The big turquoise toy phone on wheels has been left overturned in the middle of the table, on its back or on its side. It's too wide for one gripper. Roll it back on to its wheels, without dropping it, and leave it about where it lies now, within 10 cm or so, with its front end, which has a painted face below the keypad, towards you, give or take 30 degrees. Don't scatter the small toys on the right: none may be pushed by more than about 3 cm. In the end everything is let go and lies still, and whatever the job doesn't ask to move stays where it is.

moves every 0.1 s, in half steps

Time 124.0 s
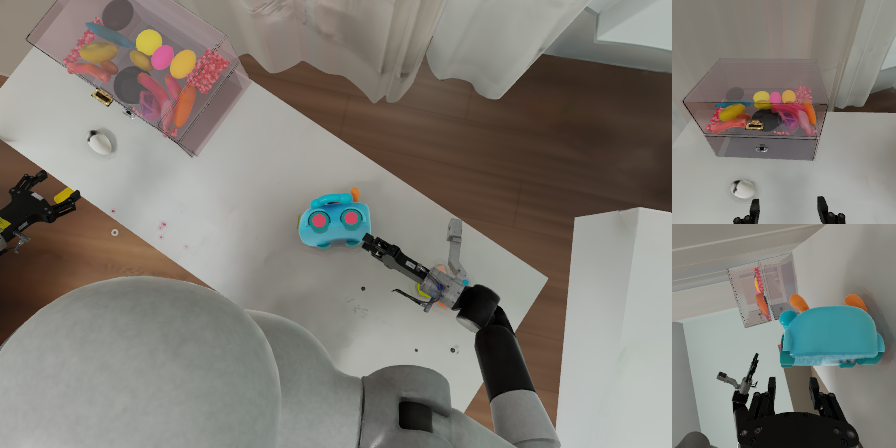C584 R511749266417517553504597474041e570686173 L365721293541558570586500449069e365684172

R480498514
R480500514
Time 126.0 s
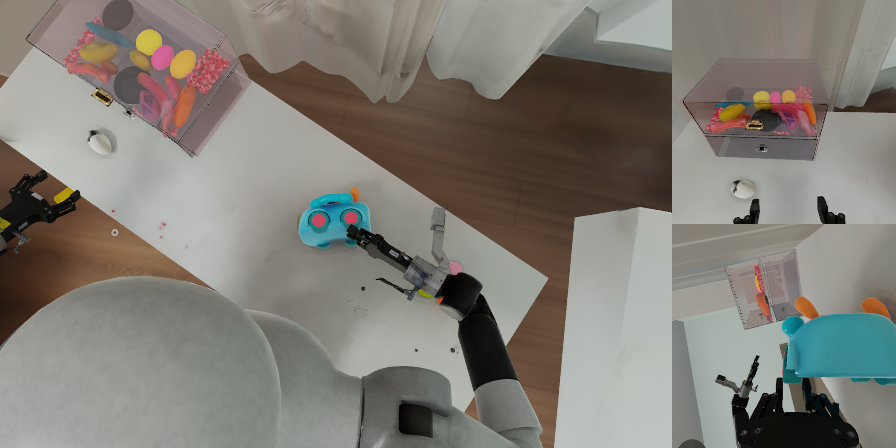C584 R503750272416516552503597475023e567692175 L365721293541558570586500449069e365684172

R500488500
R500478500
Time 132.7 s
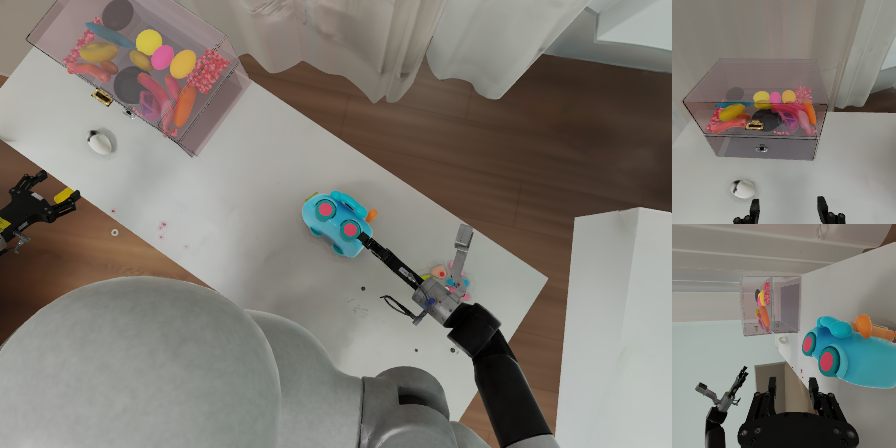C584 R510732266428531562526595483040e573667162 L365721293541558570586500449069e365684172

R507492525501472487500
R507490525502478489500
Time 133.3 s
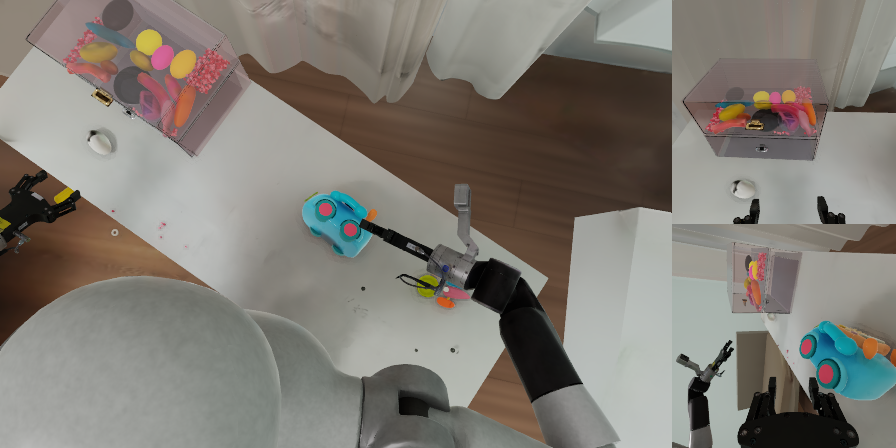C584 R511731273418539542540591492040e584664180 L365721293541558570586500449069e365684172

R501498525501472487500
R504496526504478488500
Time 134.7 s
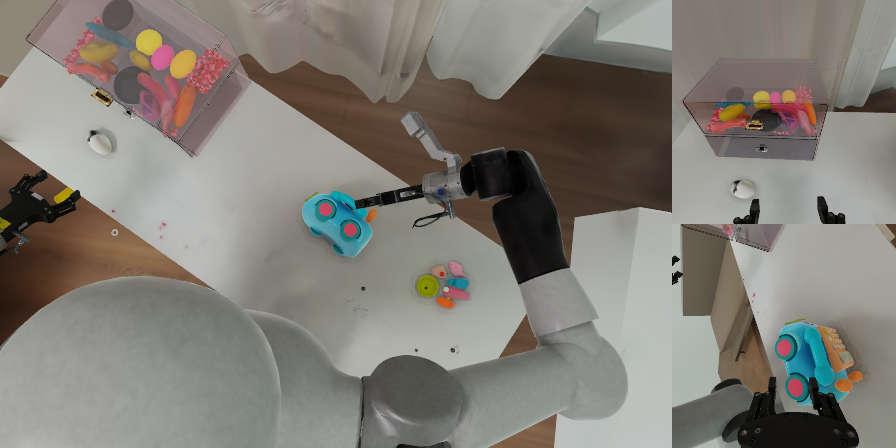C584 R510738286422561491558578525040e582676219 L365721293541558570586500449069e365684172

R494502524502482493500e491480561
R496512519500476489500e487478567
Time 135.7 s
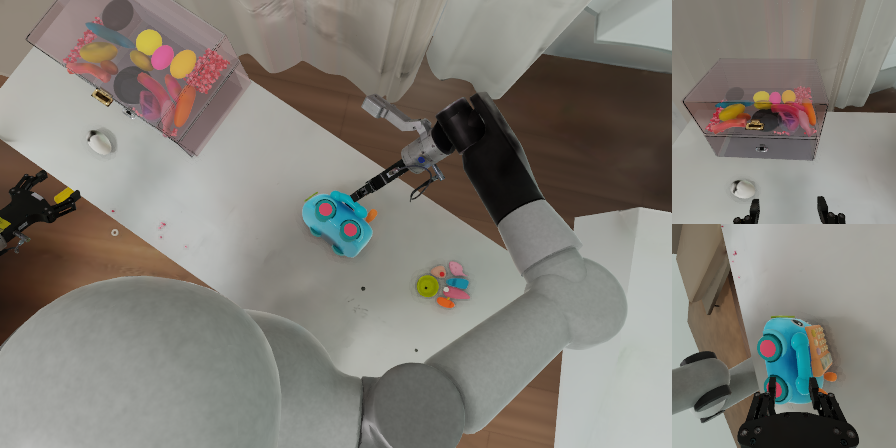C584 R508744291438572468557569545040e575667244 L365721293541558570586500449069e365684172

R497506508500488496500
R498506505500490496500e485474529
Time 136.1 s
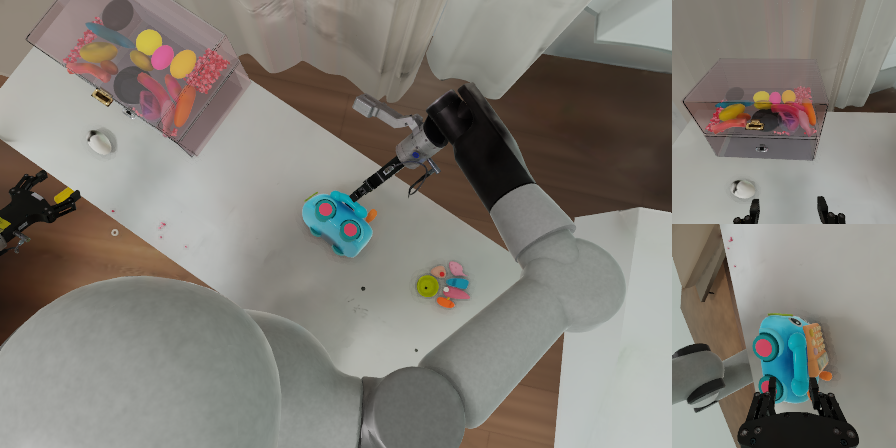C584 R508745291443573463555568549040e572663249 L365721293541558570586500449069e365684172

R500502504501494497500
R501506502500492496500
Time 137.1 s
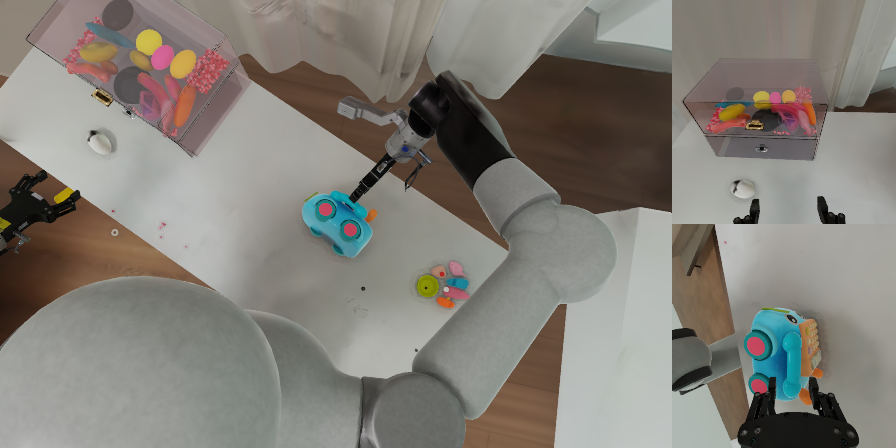C584 R508748291452577457552564557040e565657258 L365721293541558570586500449069e365684172

hold
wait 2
R495508498
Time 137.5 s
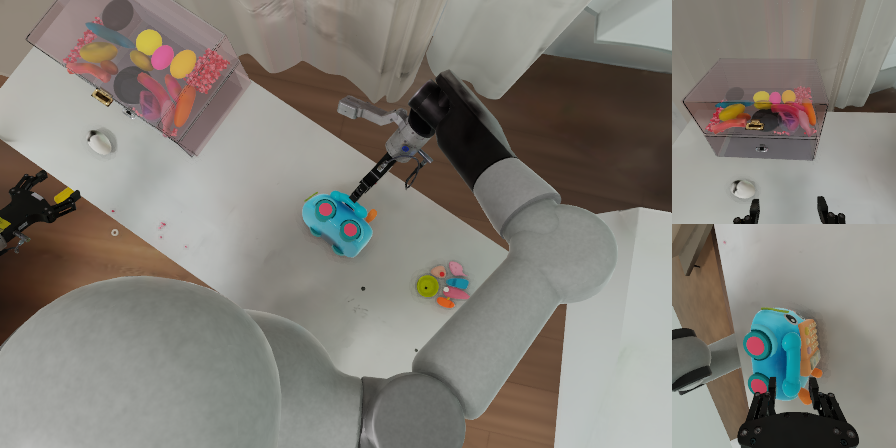C584 R508749292453577457552564557040e565657258 L365721293541558570586500449069e365684172

R490518495
R491516493
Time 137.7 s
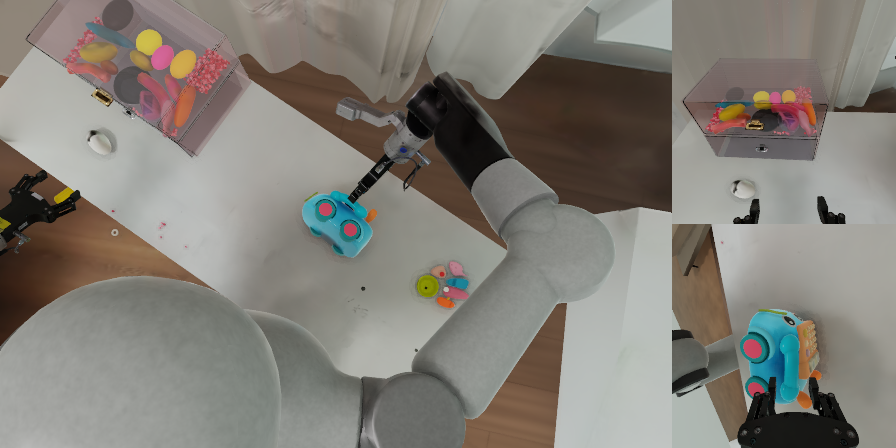C584 R507750291453577457552563557040e564657258 L365721293541558570586500449069e365684172

R490514491
R488516492498498501500e489496511
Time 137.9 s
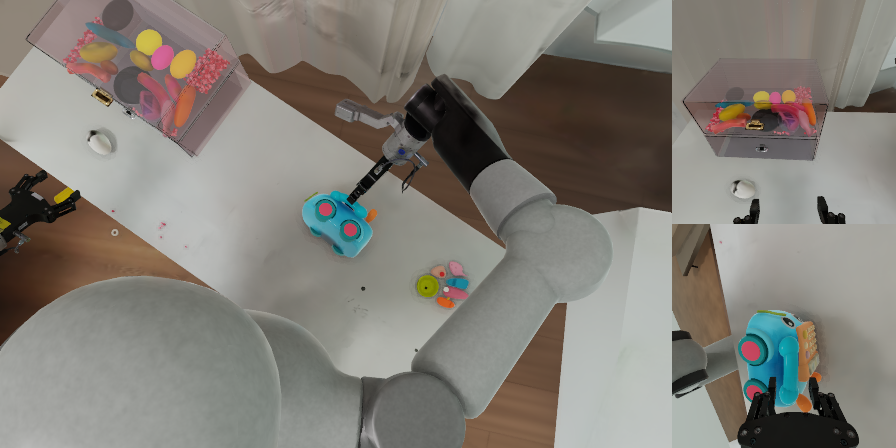C584 R506752291452577457552564557040e564658258 L365721293541558570586500449069e365684172

R488514490e485494512
R496514495
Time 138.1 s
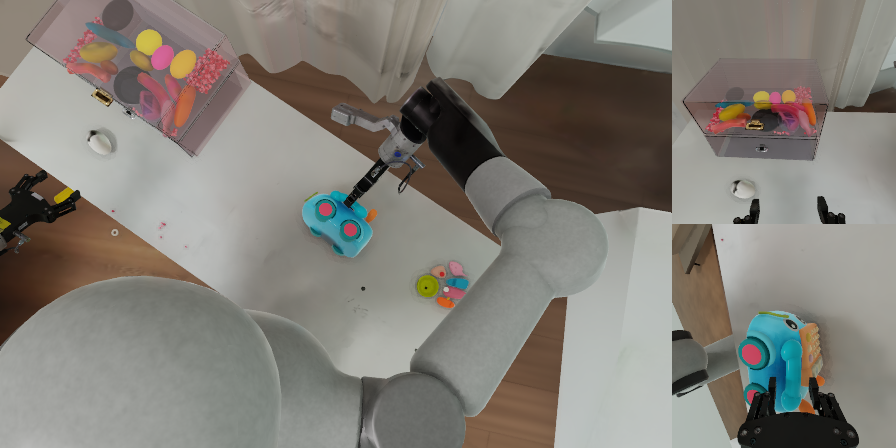C584 R505753290453577456551564557040e562658260 L365721293541558570586500449069e365684172

R496512495
R492514490
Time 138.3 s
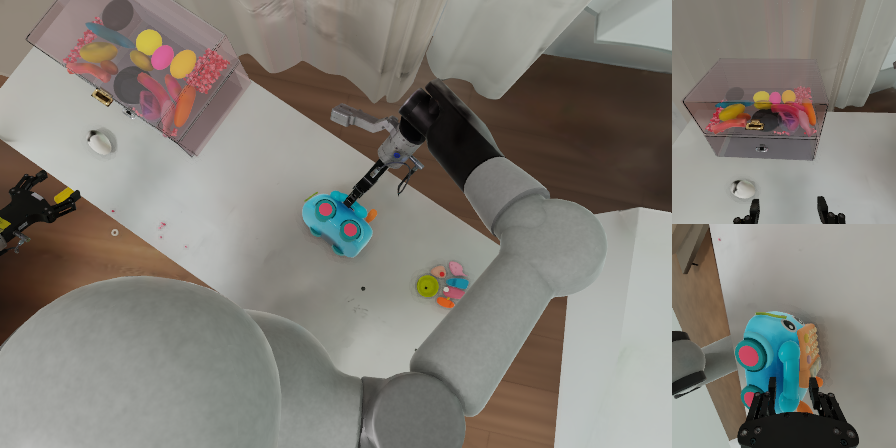C584 R505754289453577456552564557040e562658260 L365721293541558570586500449069e365684172

R490512491
R490510491
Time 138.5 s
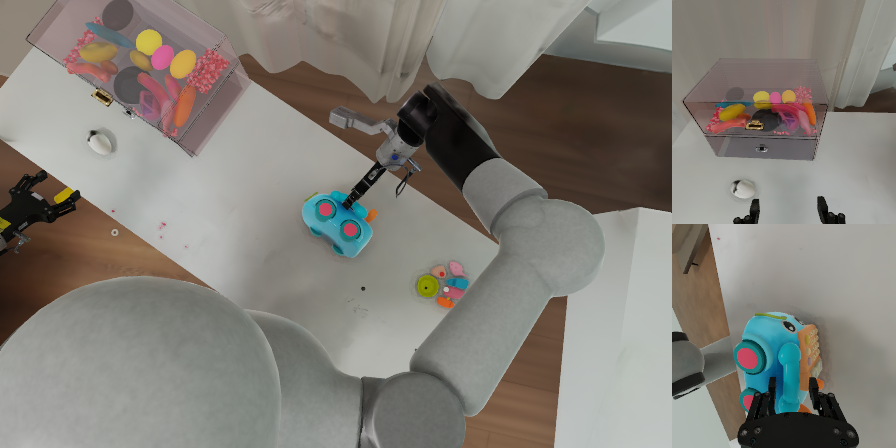C584 R504755289453577456551564557040e562659260 L365721293541558570586500449069e365684172

R493508492
R493506494e496492506
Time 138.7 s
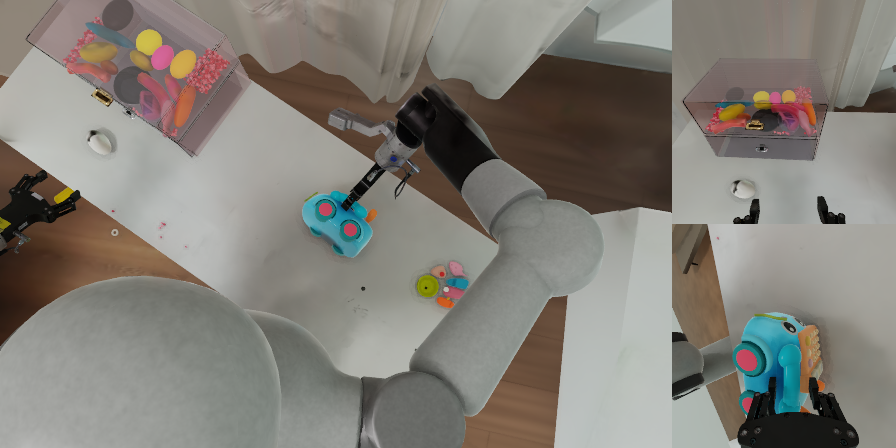C584 R503756288453576456551564557040e562659260 L365721293541558570586500449069e365684172

R494506496e494490507
R501504497501500497460
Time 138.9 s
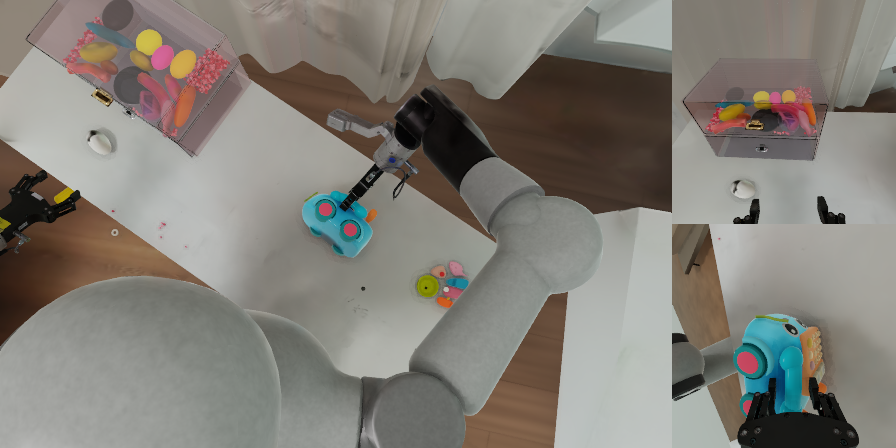C584 R503757288453576456551564557034e561658261 L365721293541558570586500449069e365684172

R502502499501500497460
R504502499500500500473
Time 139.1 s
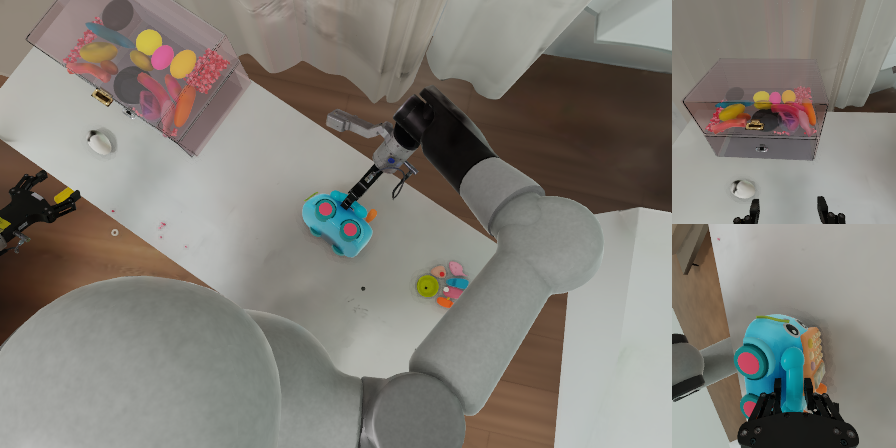C584 R502757288453577456551564557027e561658260 L365721293541558570586500449069e365684172

R504502499500500500474
R504502499499500498474
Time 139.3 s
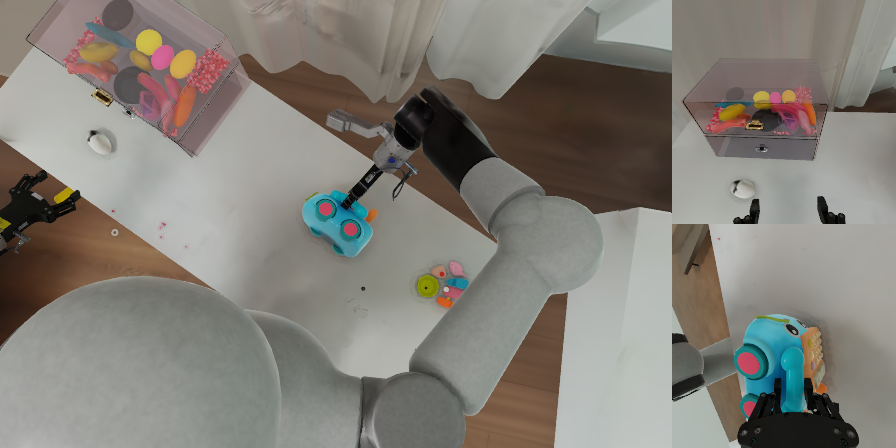C584 R503757288453577456551564557027e561658260 L365721293541558570586500449069e365684172

R502494499
R502486499
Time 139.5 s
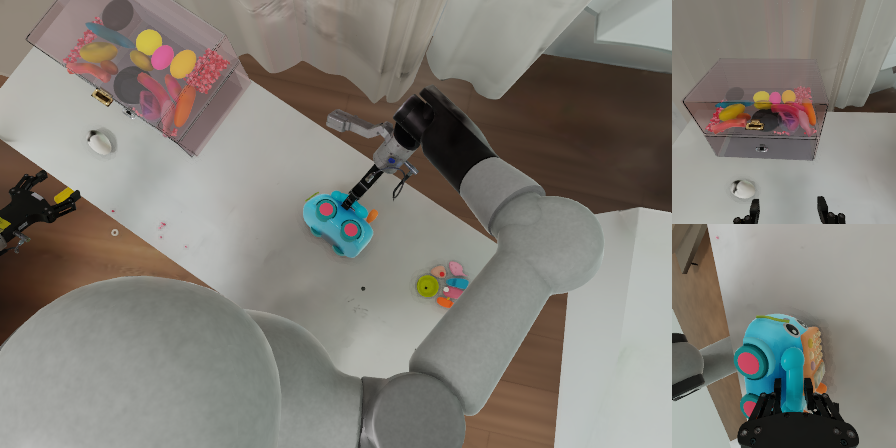C584 R503756287454577456552564557027e562658260 L365721293541558570586500449069e365684172

R500478500
R496470501
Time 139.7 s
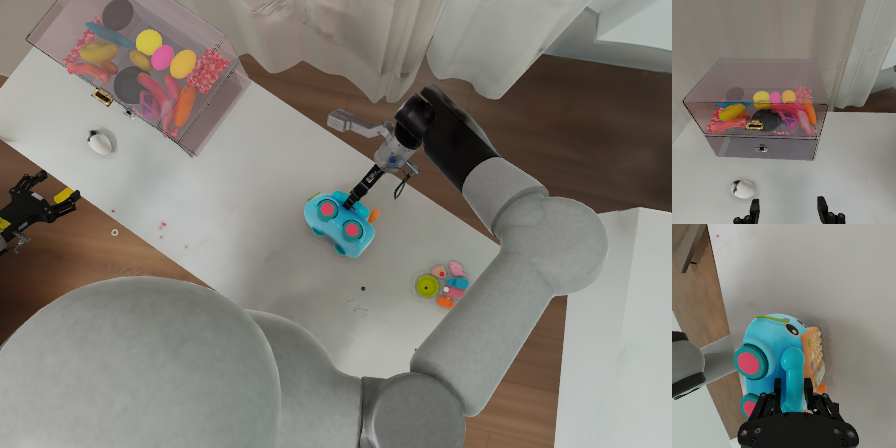C584 R504755287454577456552563557027e562656260 L365721293541558570586500449069e365684172

R494478502
R494486502
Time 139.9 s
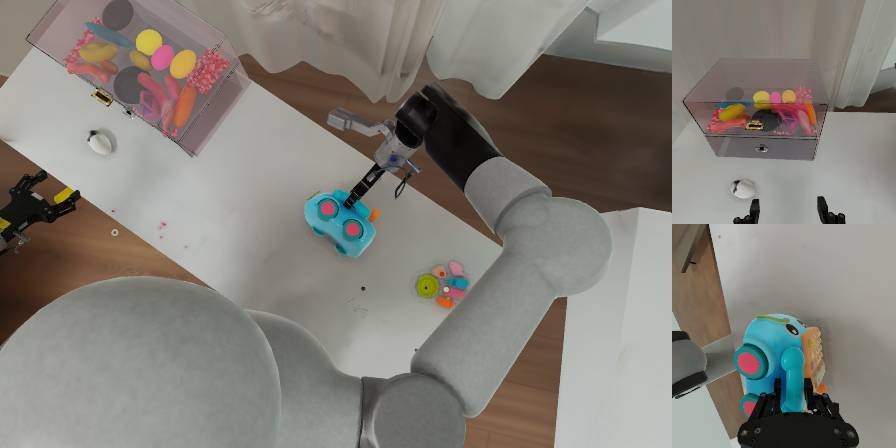C584 R504753287455578456552563557027e563655260 L365721293541558570586500449069e365684172

R494492500
R493492503
R493492503
R492492501
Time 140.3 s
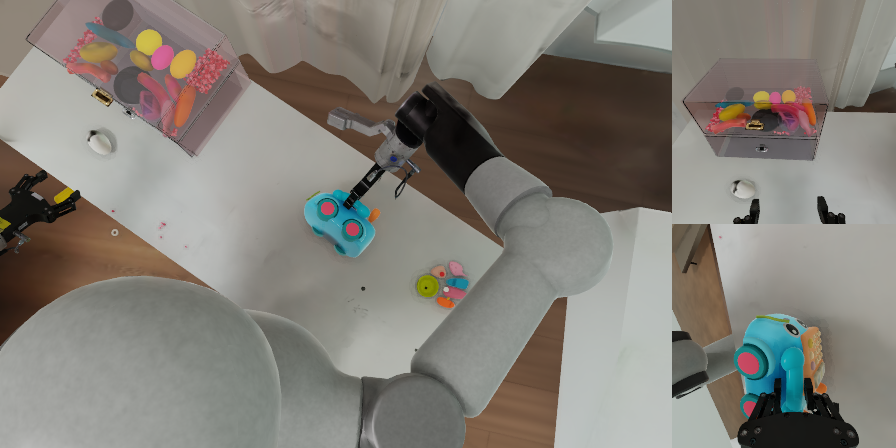C584 R504753288454577456552563557027e563655260 L365721293541558570586500449069e365684172

R494494500
R496496501
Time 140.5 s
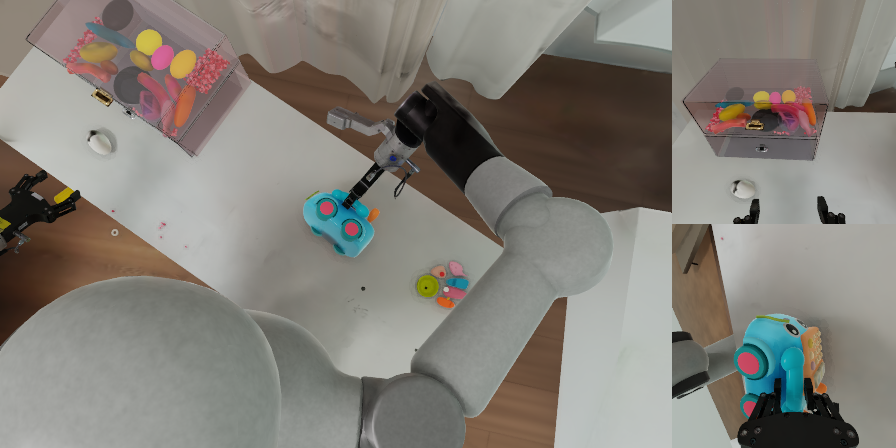C584 R503753288454577456552564557027e563655260 L365721293541558570586500449069e365684172

hold
hold
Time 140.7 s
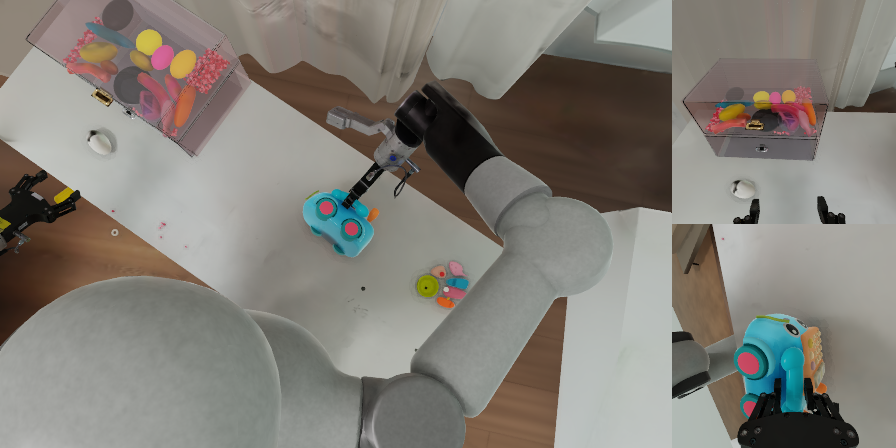C584 R503752288454577456552564557027e563655260 L365721293541558570586500449069e365684172

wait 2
R499494498508494503490
R499488496515490507490
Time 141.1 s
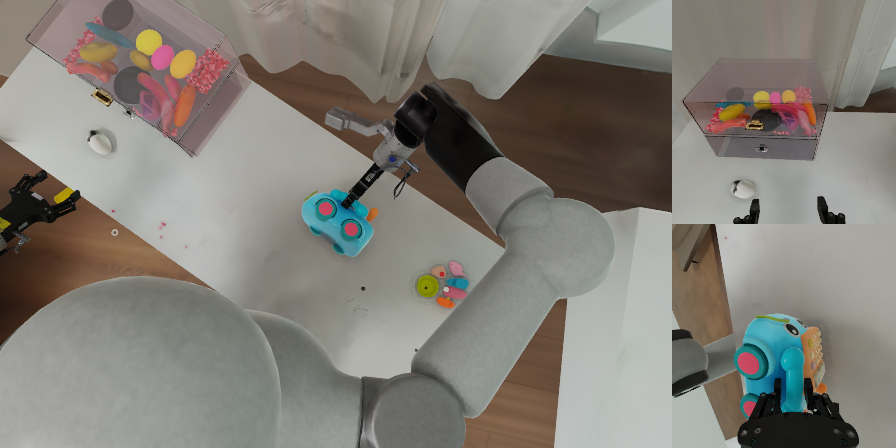C584 R502752287453578458549563561027e564654259 L365721293541558570586500449069e365684172

R500484494524486508490
R501482491529482508490
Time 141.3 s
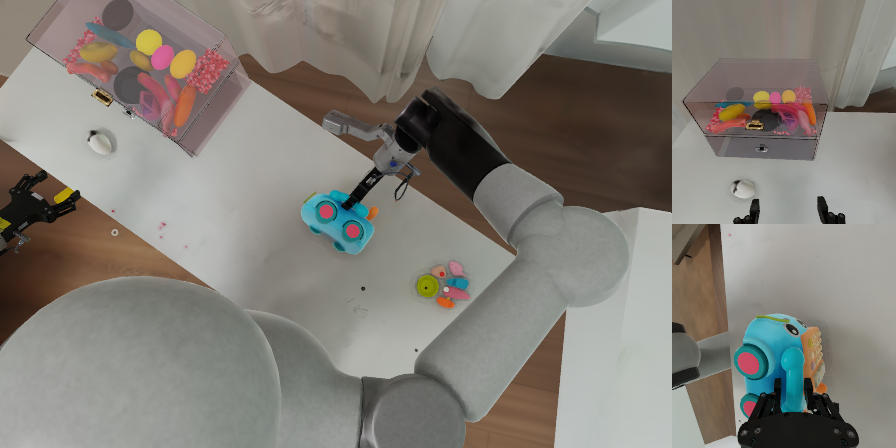C584 R502750287454580462543558570027e567653256 L365721293541558570586500449069e365684172

R500478489530480510490
R500480489530480510490
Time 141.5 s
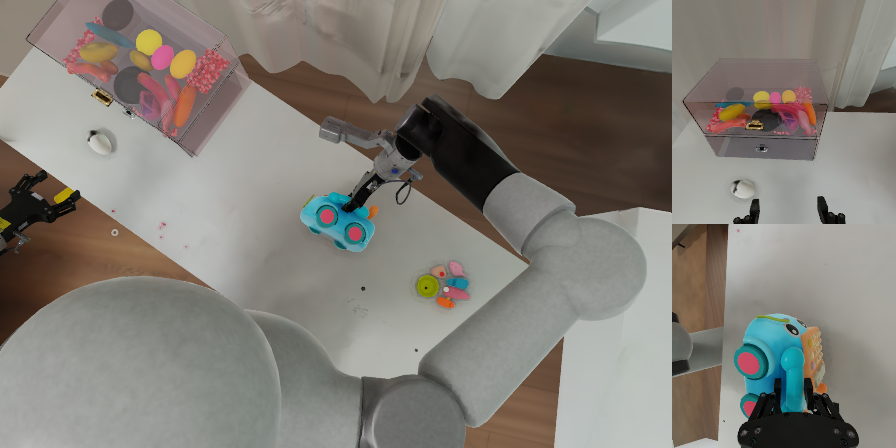C584 R502748286453582468535551579027e571651253 L365721293541558570586500449069e365684172

R500482489530480510490
R500482489530480510490
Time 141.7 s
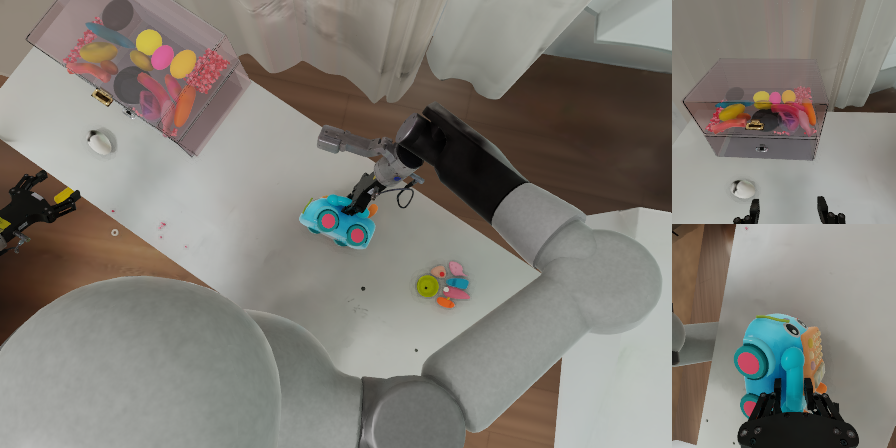C584 R502746285452584473527543586027e574649249 L365721293541558570586500449069e365684172

R502484489531482509490
R504486488530482510490
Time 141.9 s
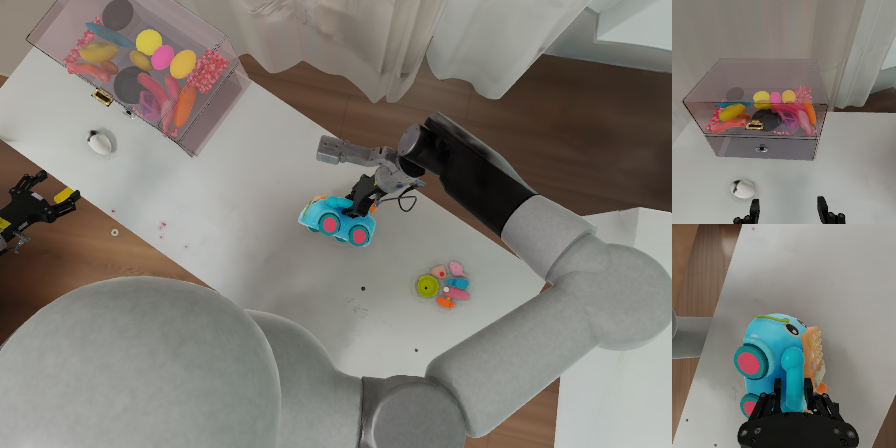C584 R502745284451585479519533592027e577648245 L365721293541558570586500449069e365684172

R503488486530482510490
R503490486530482510490
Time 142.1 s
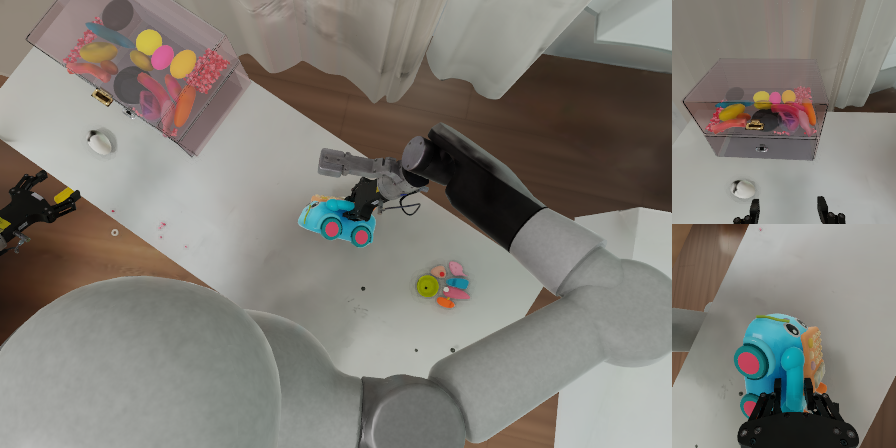C584 R502743283449585485511523597027e580647240 L365721293541558570586500449069e365684172

R503492484530480510490
R506494487530480510490
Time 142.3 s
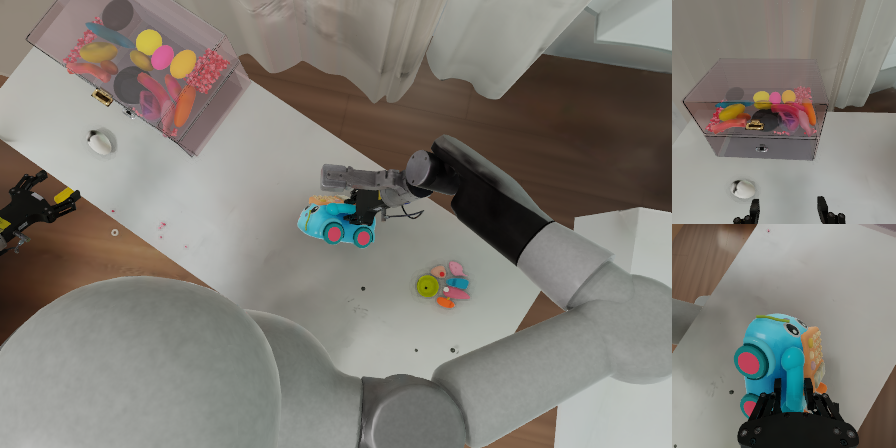C584 R502742281447584491502512599027e583647236 L365721293541558570586500449069e365684172

R505496485530482510490
R506498487530482510490
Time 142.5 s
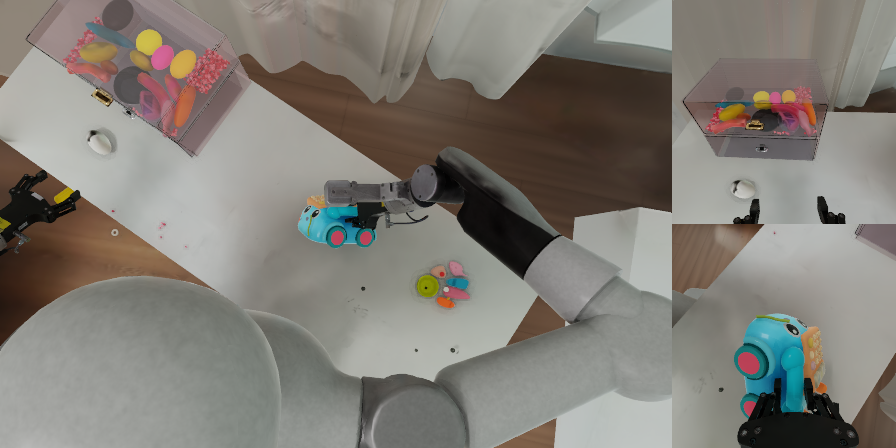C584 R502742280444583496494501600027e585647231 L365721293541558570586500449069e365684172

R503500486528482511490
R505504485528482511490e516516451
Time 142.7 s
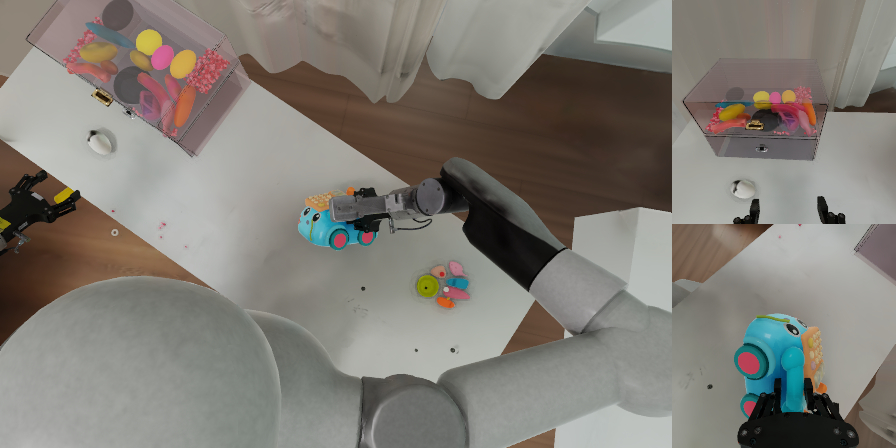C584 R503742279441581501486489598027e586648227 L365721293541558570586500449069e365684172

R504508483528482511490e514518452
R504510483528484513490
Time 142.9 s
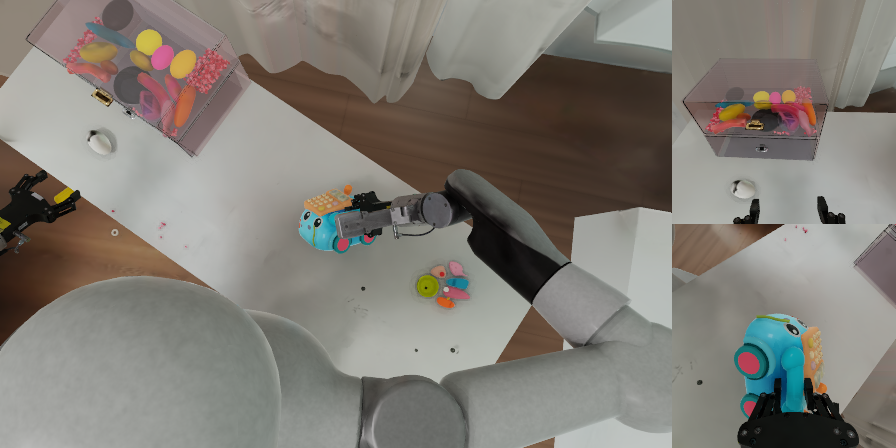C584 R503742278438578505480478595027e588650222 L365721293541558570586500449069e365684172

R504512483528482511490
R506516483527482509490
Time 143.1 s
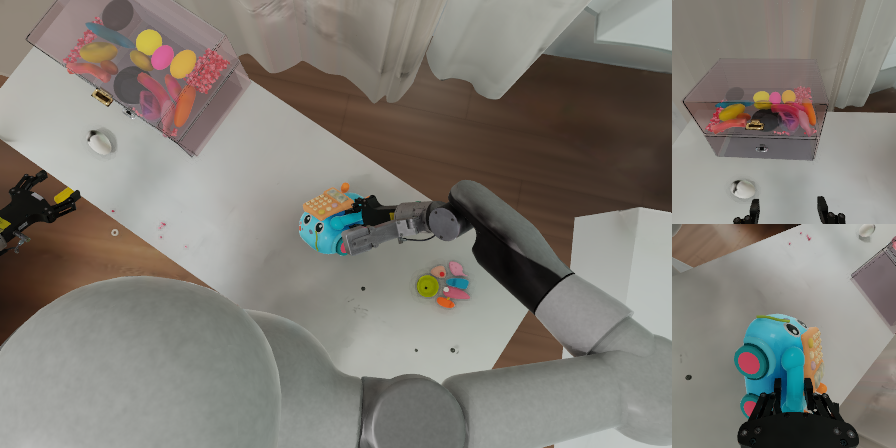C584 R504743277435575509474466590027e588650219 L365721293541558570586500449069e365684172

R505516485528482511490
R507518485528482511490
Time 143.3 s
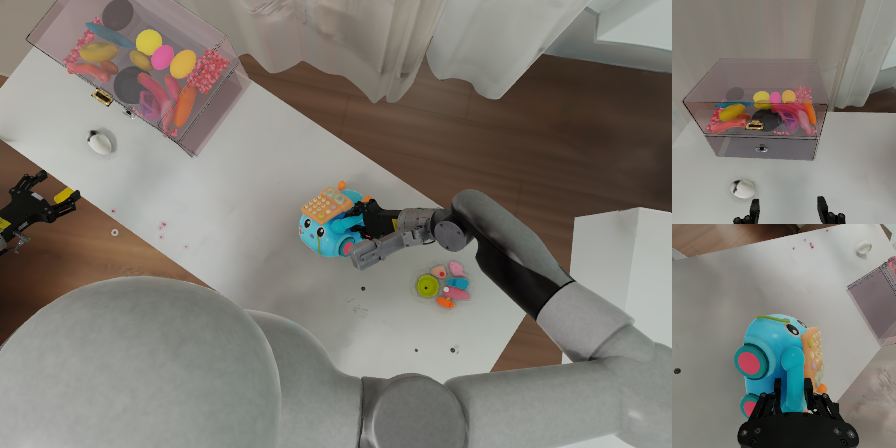C584 R504744276431571512469455584027e589651217 L365721293541558570586500449069e365684172

R508522486528482511490
R506522487528482511490
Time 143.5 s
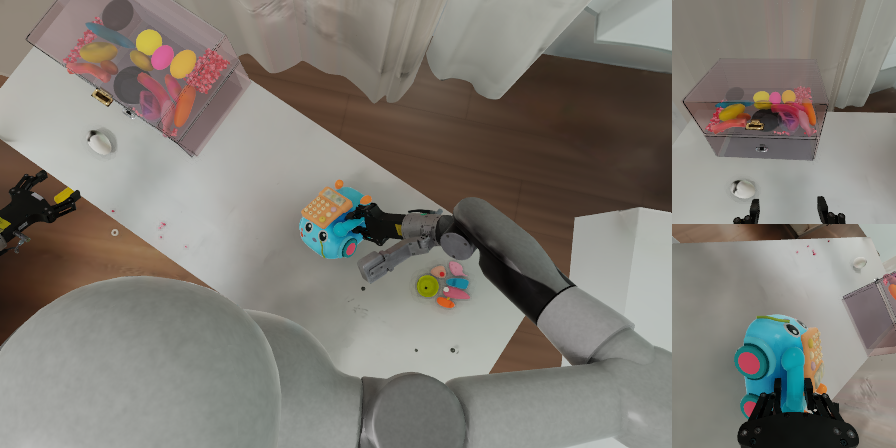C584 R505746276427567515464445575027e589652216 L365721293541558570586500449069e365684172

R508524486526482512490
R507526485526482512490
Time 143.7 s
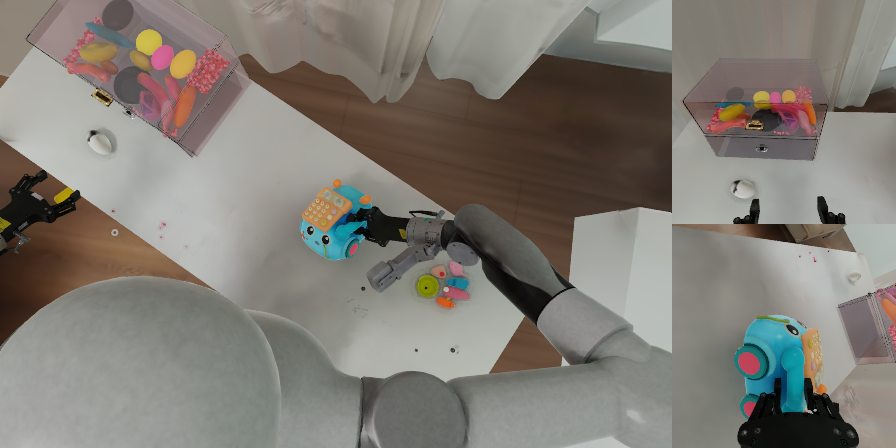C584 R506748275424563517462435566027e589653216 L365721293541558570586500449069e365684172

R505528485528482511490
R503528486526480512490
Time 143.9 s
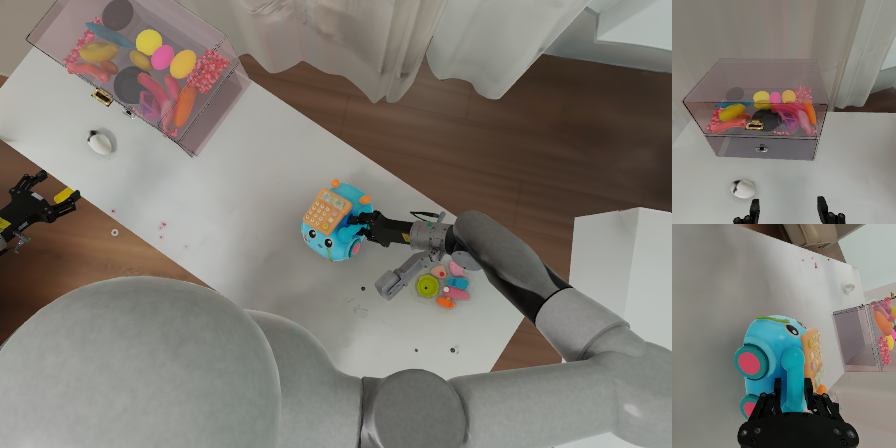C584 R506751274420558518460427555027e588655218 L365721293541558570586500449069e365684172

R503530486526480512490
R504530488526480512490
